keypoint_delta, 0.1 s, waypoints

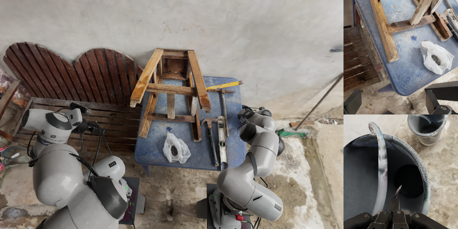R 679 1461 693, 8 95 31, 43 25 -87, 2. L -349 931 392, 51 83 24, 80 -35 -48, 88. Camera 1292, 1 89 45, 100 -2 0

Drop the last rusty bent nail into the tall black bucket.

R500500501502501494498498502 L500500500499500500499500500
